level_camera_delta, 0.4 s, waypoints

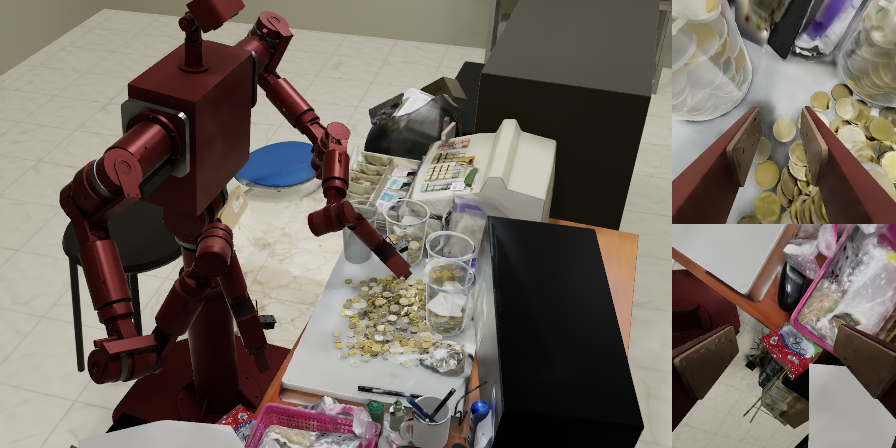R -157 1128 1184, 22 97 -7, 32 -14 -94, 74. L 171 1254 1627, 52 81 29, 47 1 -88, 28. Camera 1280, 0 56 83, 100 0 0

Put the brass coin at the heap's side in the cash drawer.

R500500500500500500500 L501506497500500500487
